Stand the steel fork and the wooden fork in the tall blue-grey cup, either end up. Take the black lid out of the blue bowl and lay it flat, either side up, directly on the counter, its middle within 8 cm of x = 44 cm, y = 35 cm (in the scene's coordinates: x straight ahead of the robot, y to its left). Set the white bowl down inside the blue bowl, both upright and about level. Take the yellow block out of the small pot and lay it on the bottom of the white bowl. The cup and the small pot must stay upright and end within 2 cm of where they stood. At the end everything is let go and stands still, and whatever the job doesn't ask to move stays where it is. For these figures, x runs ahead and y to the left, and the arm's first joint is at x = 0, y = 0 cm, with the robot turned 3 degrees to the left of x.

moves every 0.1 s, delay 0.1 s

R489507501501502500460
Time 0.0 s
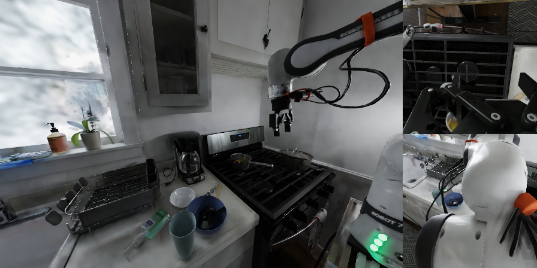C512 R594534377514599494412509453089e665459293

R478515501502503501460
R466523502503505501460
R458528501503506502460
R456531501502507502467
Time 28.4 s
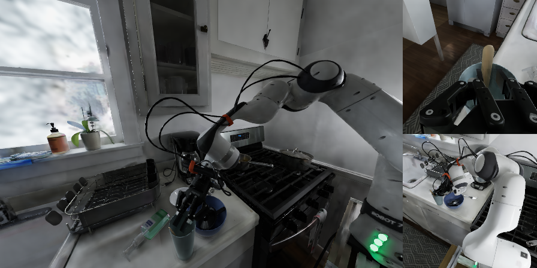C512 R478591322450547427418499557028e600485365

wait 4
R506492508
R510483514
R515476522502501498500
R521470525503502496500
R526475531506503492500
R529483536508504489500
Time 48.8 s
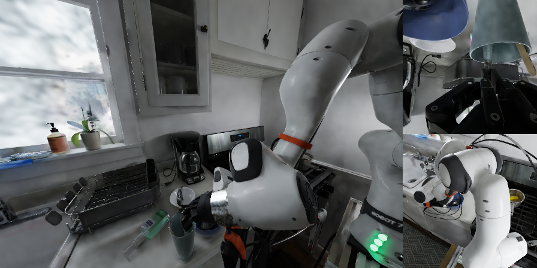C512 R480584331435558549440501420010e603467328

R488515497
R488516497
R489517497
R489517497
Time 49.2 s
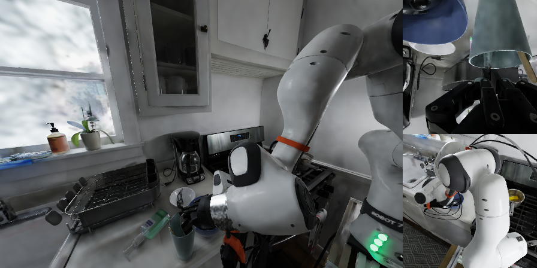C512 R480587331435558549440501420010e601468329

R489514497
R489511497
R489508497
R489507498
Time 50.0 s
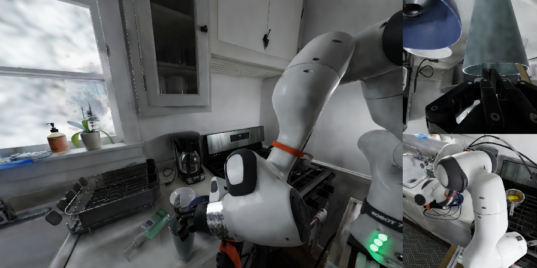C512 R478591330435558549441501420010e598471328

hold
R502498501
R502498500
R502498500
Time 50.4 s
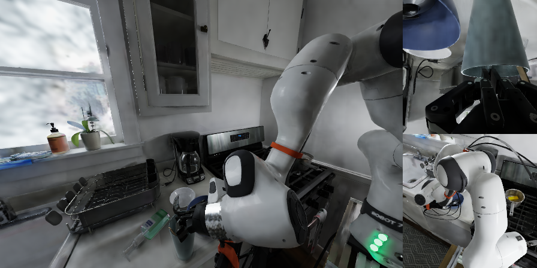C512 R477591330435558549440501420010e597472329

R502498500
R502498500
R502498500
R502498500
R502498500
R502498500
R502498500
R502498500
R503499500
R503499500
R503500500
R503500500
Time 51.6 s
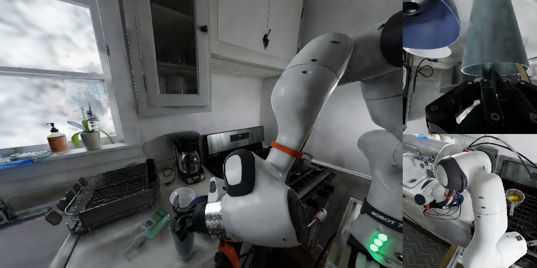C512 R477590330435558549441501420010e597472328

hold
hold
hold
hold
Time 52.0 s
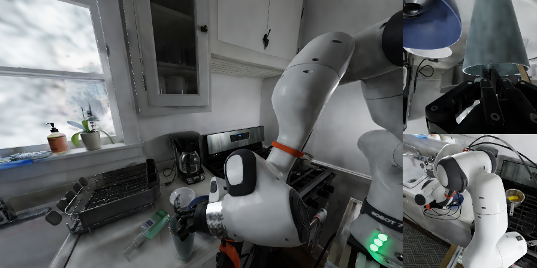C512 R478590330435558549441501420010e598471328

hold
R499501500499500500519
R499501500499500500518
R499501500499500500518
R499501500500500500509
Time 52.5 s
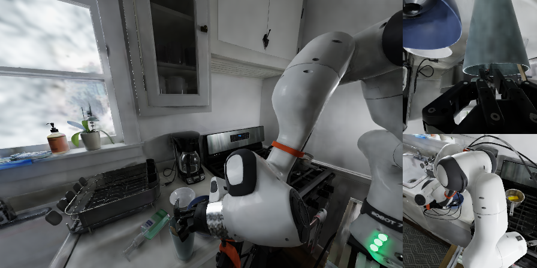C512 R478590330435558549441501420024e598471328

hold
hold
hold
hold
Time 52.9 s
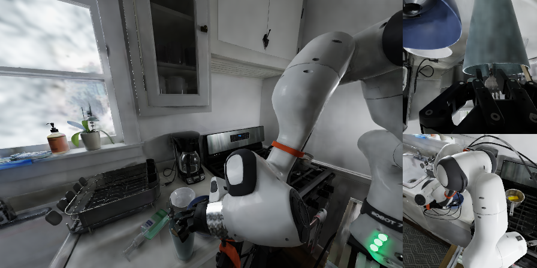C512 R478590330435558549440501420029e598471328

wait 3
R506491495
R512481491
R517474488499498497500
R523470488499497493500
R527473494497493486500
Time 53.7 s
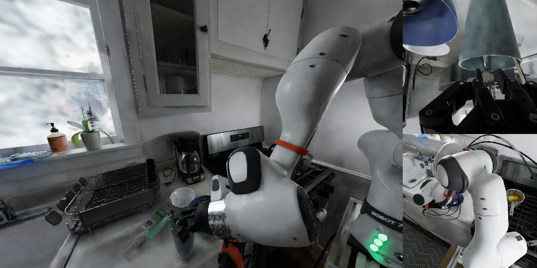C512 R479587327434558548442500419029e600469328

R529476499497490481500
R531481507496488479500
R532484512496487478500
R536488517496486477500
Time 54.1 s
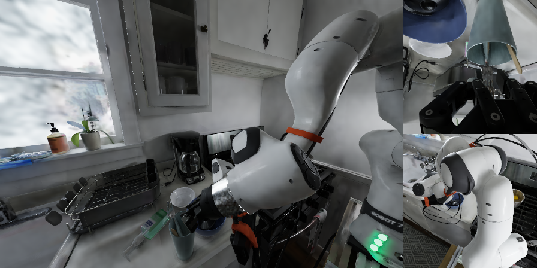C512 R484581326440569541448505415029e608464328

R538491520496485477500
R540493525496485478500
R542495528495485479500
R534496522496488485500
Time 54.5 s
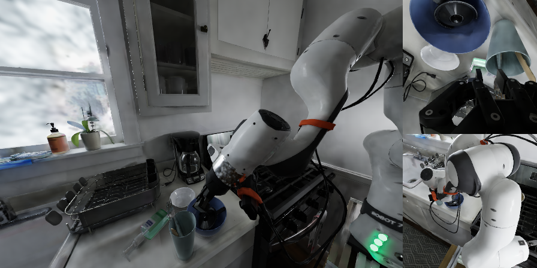C512 R494579334455585528464512408029e616460330

R533498521496488485500
R533501521496487483500
R532505522496485480500
R532507523496485478500
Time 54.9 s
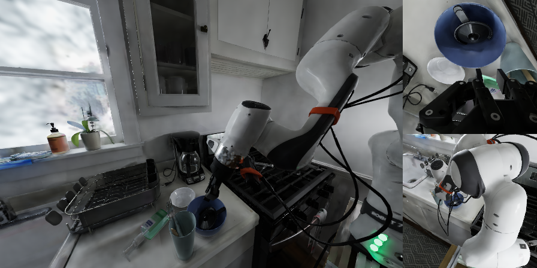C512 R503579341468593519477512403029e622457331

R528511520495485478500
R523513516495485477500
R516516512494485477500
R510520507493485477500
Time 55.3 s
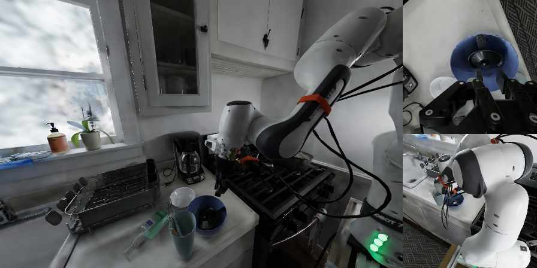C512 R514583350487598514493513401029e622457332

R501518501492489484500
R496520498492491486500
R496520496492492487500
R496518496493492487500
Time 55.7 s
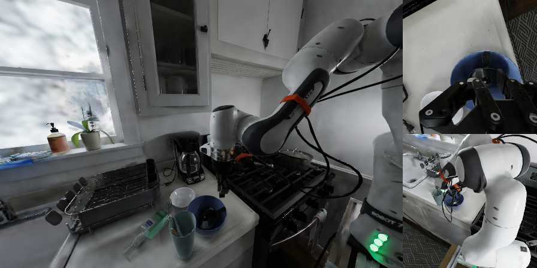C512 R518588352503599510506510401029e617460337

R495516496494493488500
R493511496495495492500
R493510496496495493500
R493509496496495493500
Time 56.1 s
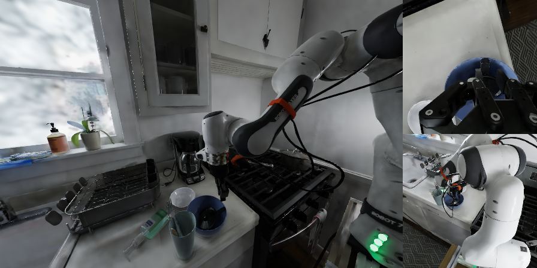C512 R519592353511599507511506401029e613463340

R494509496497495492500
R494510497497495492500
R494511497497495493500
R493509498498496495500
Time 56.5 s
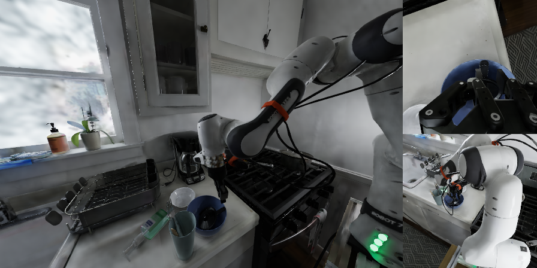C512 R519594352516599505515503401029e610465343

R494506498498496496500
R494503498499497497500
R495501498499497498500
R495501498499498498500
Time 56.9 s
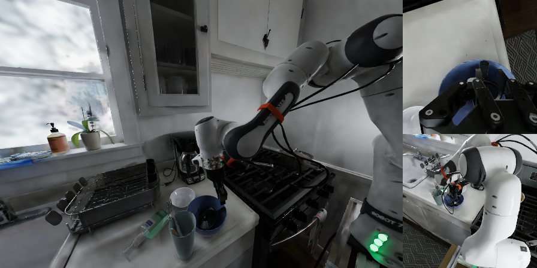C512 R518596352519598504517501401029e607467344

R496501498499498498500
R496501499
R497502499
R498502500
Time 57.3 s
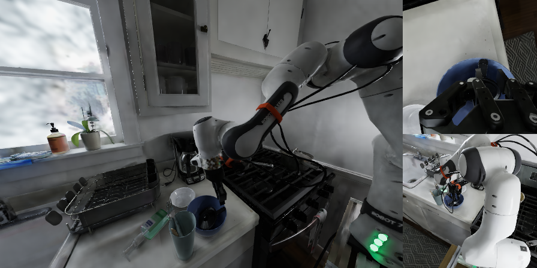C512 R518596352520598504518500402029e607468344

hold
hold
hold
hold
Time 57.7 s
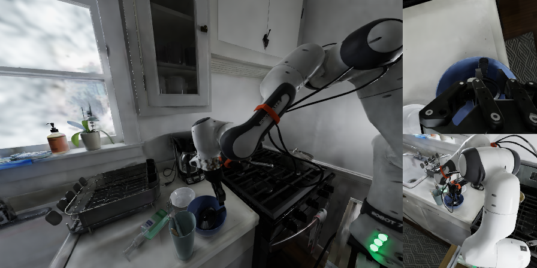C512 R517596352521598503519499402029e606469345

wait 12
R502507501
R502516501
R502525501
R501532500
R498534498
R496532498
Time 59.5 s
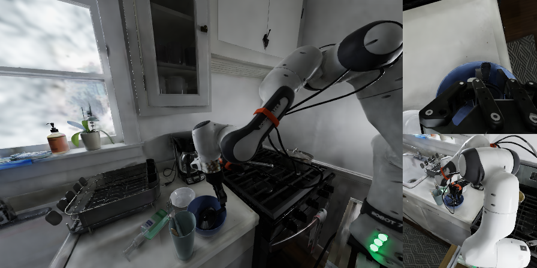C512 R519600353522597504519500402029e604470345

R495526497
R495522497
R494519497
R494518498
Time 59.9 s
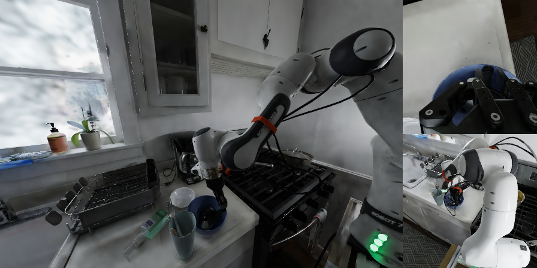C512 R519605353523597504520499402029e602472347

R494519498
R494520498
R494520497
R495517497
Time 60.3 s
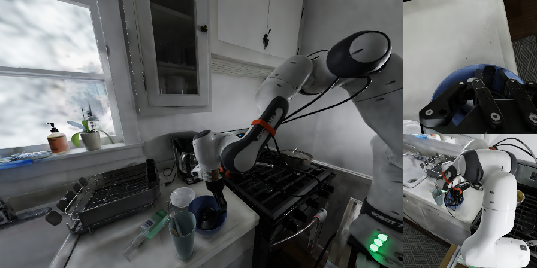C512 R519608353523597504520499402029e601473347

R495514497
R495511497
R495510497
R495510497
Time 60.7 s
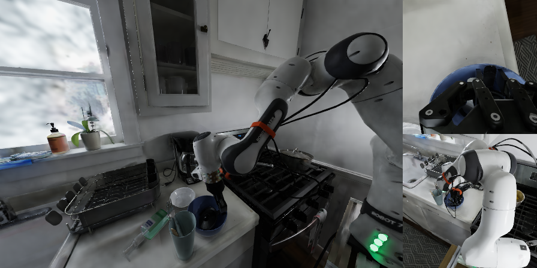C512 R519610353522597504520499402029e600474348

R496509497
R498507498
R499503499
hold
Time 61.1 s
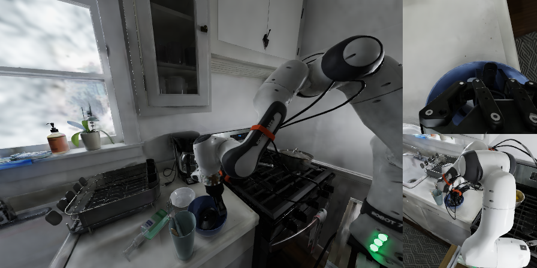C512 R518612352521598503519500402029e599475348

hold
R500498501
R500498501
R500498501
R500498501
R500498501
R500498501
R500498501
R500498501
R500498501
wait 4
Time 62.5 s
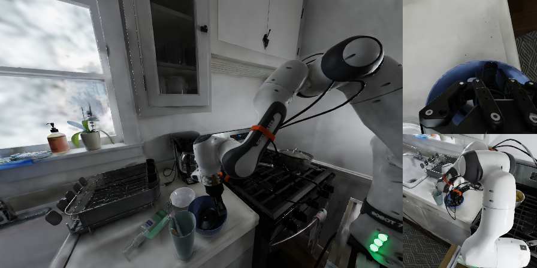C512 R517612352520598504518500402029e599475348

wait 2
R501500500500499499471
R501500499500499499471
R501500499500499499475
R501500499500499499480
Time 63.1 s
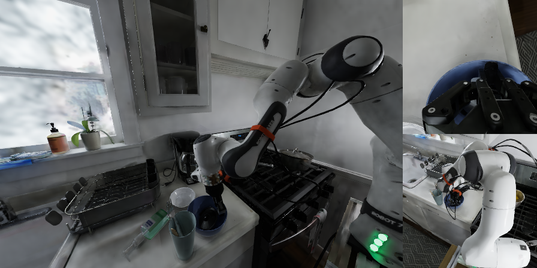C512 R517612352520598504518500402020e599475348

R501500499500499499480
R501500499500499499480
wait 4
R499487500500501500490
R498474500
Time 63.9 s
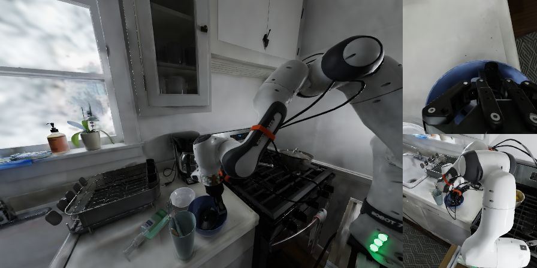C512 R518612352521598504519500402020e600475348

R497452501500505503490
R498434502500509505490
R504423507499514507490
R512419512499516508490
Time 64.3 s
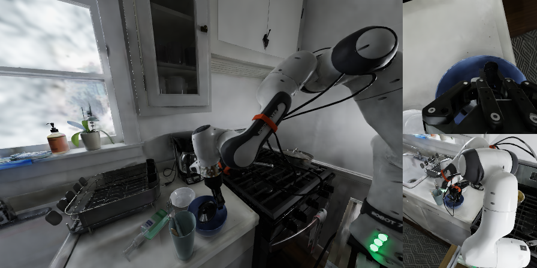C512 R516600353519598505516502401020e604470345

R527431522500518510490
R540445530500520510490
R547470533500519510490
R546490534500517510490
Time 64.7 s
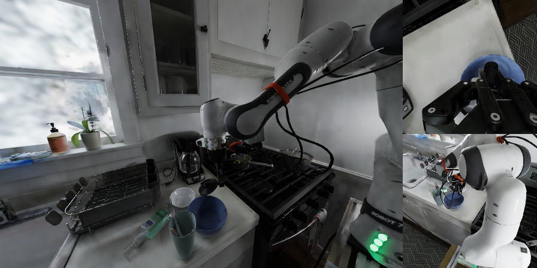C512 R519581359513599503501503400020e616461339

R541504532500516511490
R534520527500515511490
R528530523500514511490
R523536520501514511490
